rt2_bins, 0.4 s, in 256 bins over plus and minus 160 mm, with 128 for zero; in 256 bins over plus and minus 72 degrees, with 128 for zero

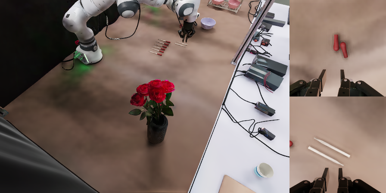R 558 -27 64, 2 -1 -100, 83 55 1, 21. L 445 288 68, 0 0 -100, -96 26 0, 30. Camera 847 -1140 869, -29 48 -83, 86 51 0

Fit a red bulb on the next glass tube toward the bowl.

0 127 127 128 128 128 127 194 128 128 128 128 128 128 167
